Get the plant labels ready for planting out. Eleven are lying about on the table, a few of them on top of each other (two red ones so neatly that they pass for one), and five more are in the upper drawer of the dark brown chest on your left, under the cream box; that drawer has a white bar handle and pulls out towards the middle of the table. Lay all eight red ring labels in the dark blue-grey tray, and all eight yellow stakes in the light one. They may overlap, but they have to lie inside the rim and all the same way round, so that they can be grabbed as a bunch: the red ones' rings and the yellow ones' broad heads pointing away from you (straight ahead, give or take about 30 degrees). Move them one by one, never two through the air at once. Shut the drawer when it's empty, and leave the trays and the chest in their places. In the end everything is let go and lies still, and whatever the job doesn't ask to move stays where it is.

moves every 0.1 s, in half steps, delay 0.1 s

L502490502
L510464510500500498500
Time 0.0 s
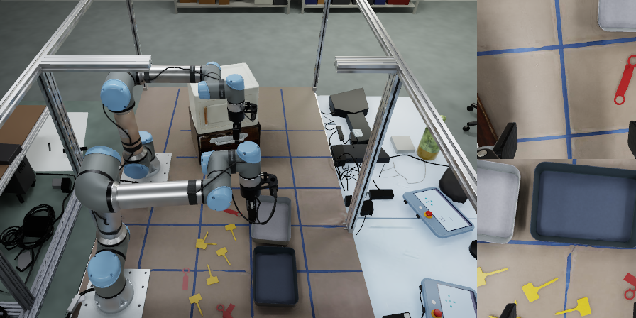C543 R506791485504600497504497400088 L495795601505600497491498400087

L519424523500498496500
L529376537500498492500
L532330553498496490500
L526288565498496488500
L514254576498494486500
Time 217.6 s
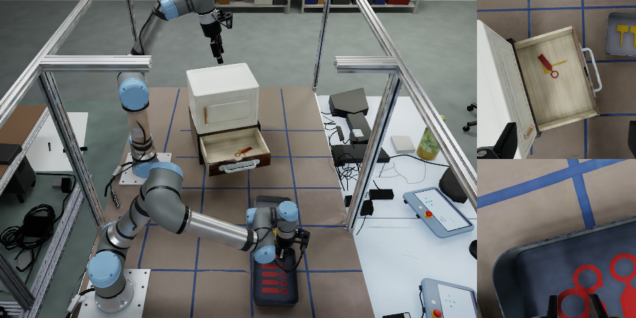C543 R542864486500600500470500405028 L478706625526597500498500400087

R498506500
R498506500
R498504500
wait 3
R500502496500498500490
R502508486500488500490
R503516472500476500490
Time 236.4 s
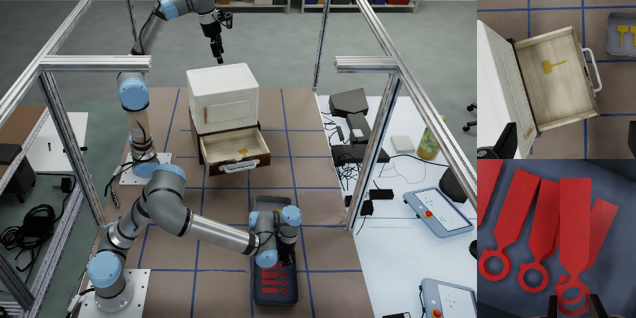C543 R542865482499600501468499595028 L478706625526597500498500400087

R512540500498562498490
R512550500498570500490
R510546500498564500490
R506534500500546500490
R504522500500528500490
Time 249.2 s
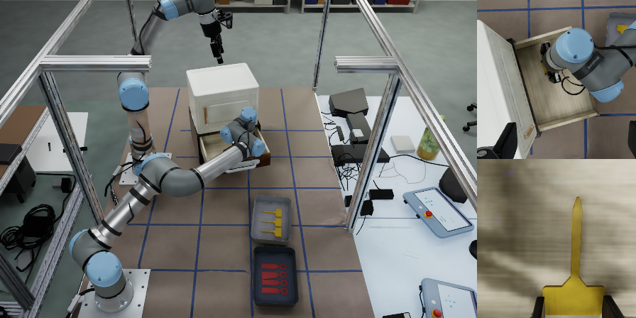C543 R501846640492595530404500473047 L478706625526597500498500400087

R500500500500500500460
R500500500500500500460
R502478490498506502460
R505424462496524504490
R508350422494550508490
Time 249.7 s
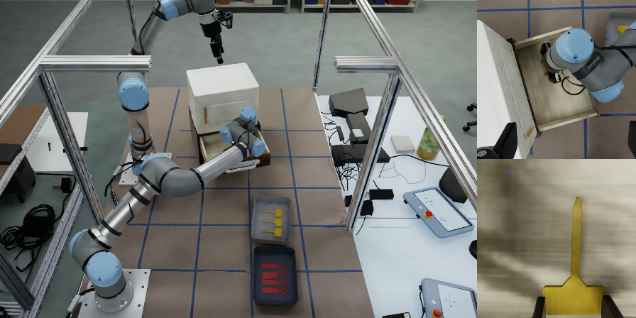C543 R501845640491595530404500473047 L478706625526597500498500400087

R509276382492574510490
R507306394494564508490
R496286374492572510490
R488294372494572510490
R485322384494562508490
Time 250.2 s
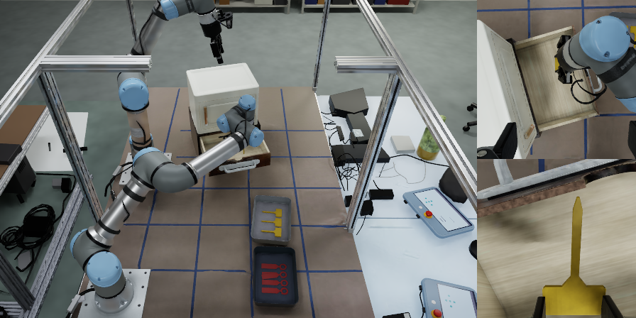C543 R502819626496596528400495504047 L478706625526597500498500400087

R488368412496546506490
R492418442498530504490
R495454468500516502490
R499476482500508500490
R500486490
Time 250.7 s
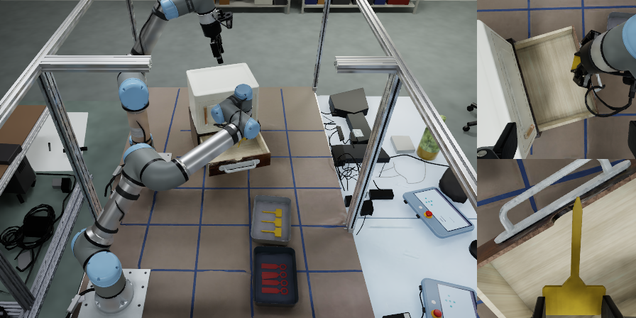C543 R500801615499596527404492526047 L478706625526597500498500400087

R502492494
R502494496
R502494498
R502496498
R502494498
R502496498
R502494498
R502494498
R502496498
R502494498
R502496498
R510502494500504500490
R529522481498514500490
R561552462496530500490
R594590437494548498490
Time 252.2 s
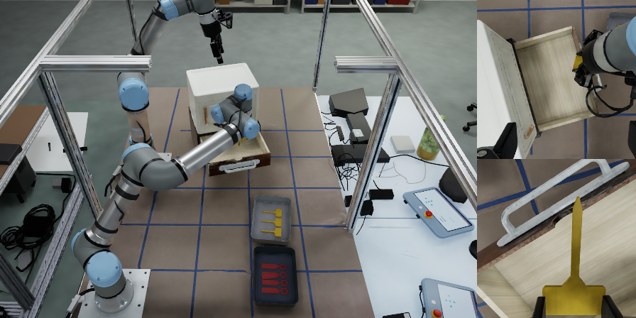C543 R501801613500596527405492529047 L478706625526597500498500400087

R626628410494568498490
R649664380492584496490
R621634397494570498490
R626650372494580496490
R628662348494590494490
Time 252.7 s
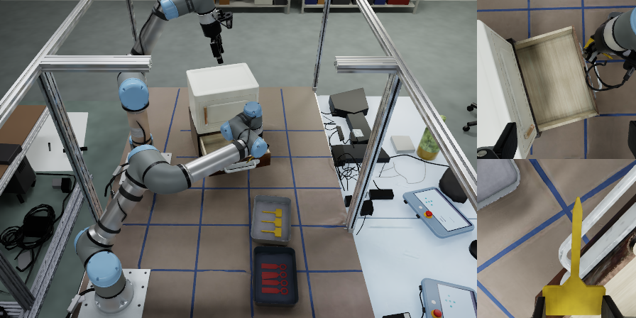C543 R518820601509597522419495558047 L478706625526597500498500400087

R600632373496572496490
R602650347496584494490
R595660325498590492490
R574628356498574492490
R569638336500580490490
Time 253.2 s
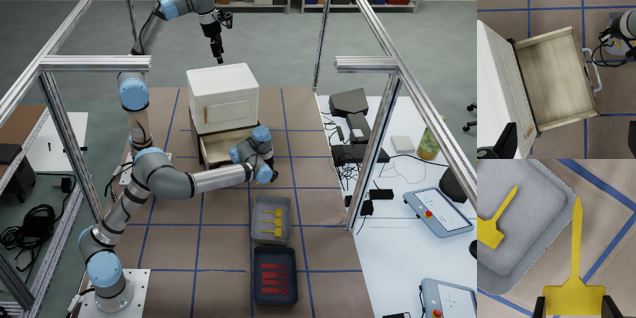C543 R534842580519597513450498587047 L478706625526597500498500400087

R557636326500584490490
R549636315500586488490
R537628317500584488490
R525608339502572488490
R515580376502556492490
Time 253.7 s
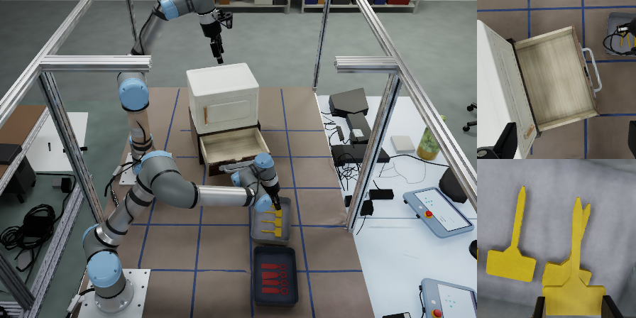C543 R543863554528596502491500600047 L478706625526597500498500400087

R508550418502536494490
R505528450500522496490
R503512474500512498490
R504504486
R502500492
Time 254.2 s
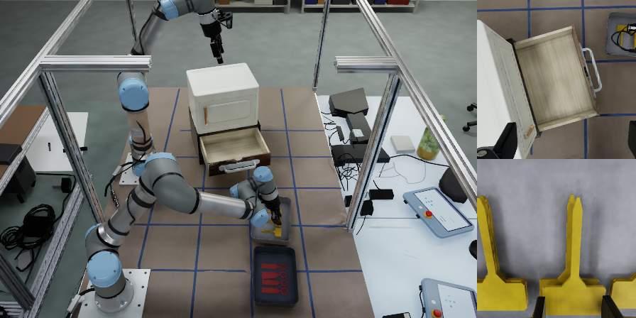C543 R544871542530595497510500599047 L478706625526597500498500400087

R502500494
R502500496
R502498496
R502498498
R502498498
R502498498
R502498498
R502498498
R502498498
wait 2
R502500500
R502504500
R500506500
R500506500
R500506500
R500508500
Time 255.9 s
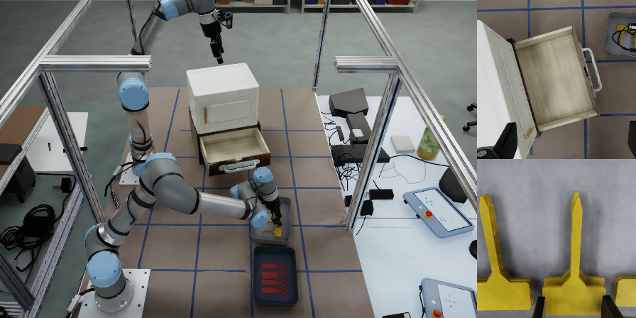C543 R544871541531595497511500599047 L478706625526597500498500400087

R498508500
R498508500
R498506500
R498504500
R498504500
R498504500
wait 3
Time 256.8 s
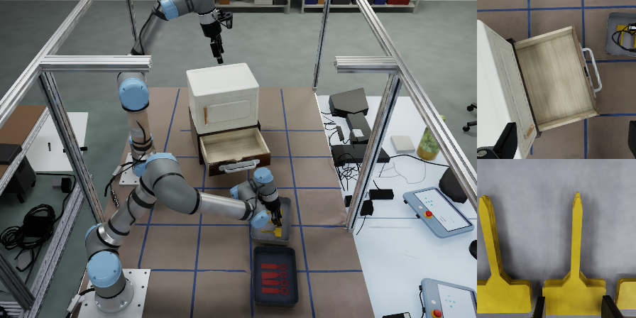C543 R544872541531595497511500599047 L478706625526597500498500400087

hold
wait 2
R500498502500500500514
R500498502500500500512
R498486502500500500512
R496476502500500500512
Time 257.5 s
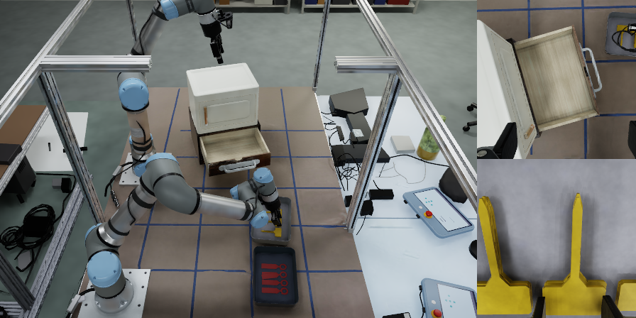C543 R544872541531595497511500599048 L478706625526597500498500400087

R496464502500500500508
R496452502
R494446502
R496454502
R498466502
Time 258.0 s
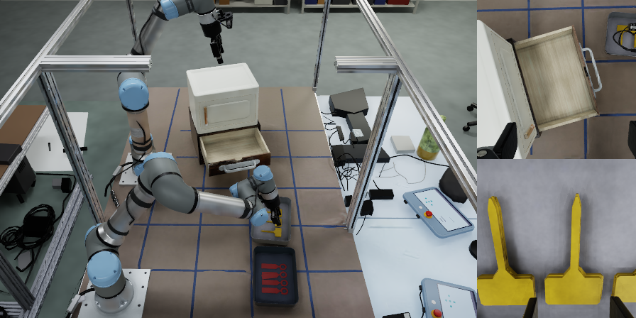C543 R543868541530595497511500599059 L478706625526597500498500400087

R498476504
R500484504
R500488504
R502490502
R502492502
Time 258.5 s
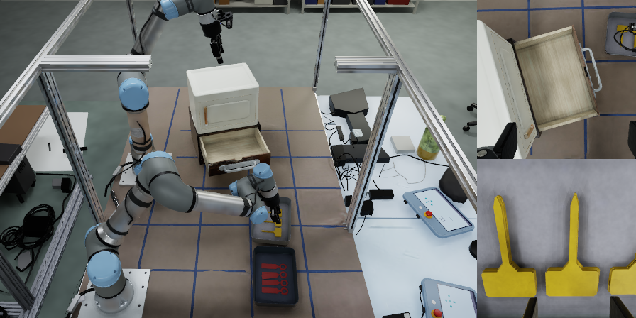C543 R543866541530595497511500599059 L478706625526597500498500400087

R502492502
R502492502
R502492502
R500492502
R500494502
R500496500
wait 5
R498500504502502500500
R490500512508506504500
R479498529516514508500
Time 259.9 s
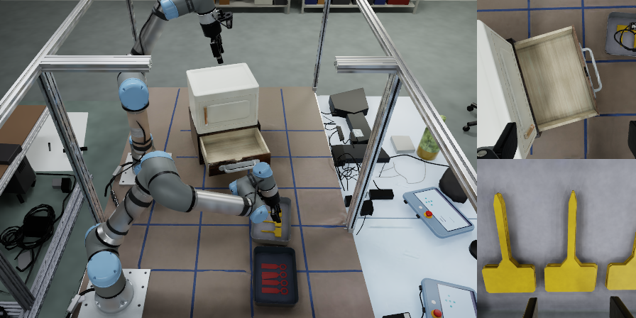C543 R543865542531595497511500599059 L478706625526597500498500400087

R465496547526524511500
R450494563537534519500
R436488582547546525500
R423480596553554533500
R411470609557562540500
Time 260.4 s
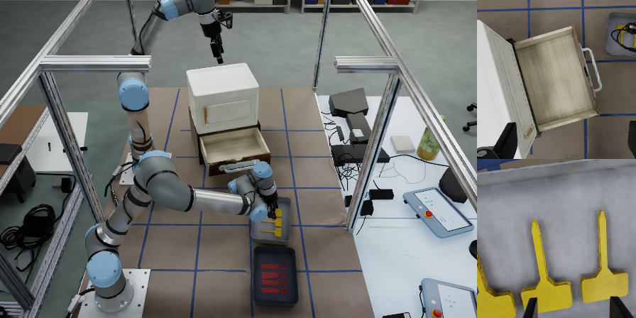C543 R538864549524597507525487596059 L478706625526597500498500400087

R401458615559568546500
R393448619560572554500
R389438621558574560500
R387428619556574566500
R389420613552572571500
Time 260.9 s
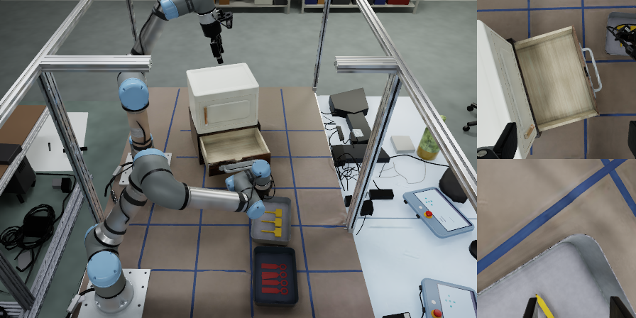C543 R524857565508595531561471573059 L478706625526597500498500400087

R393414605546568573500
R401414595542564571500
R412416584536556567500
R424424570530548559500
R440434556521538549500
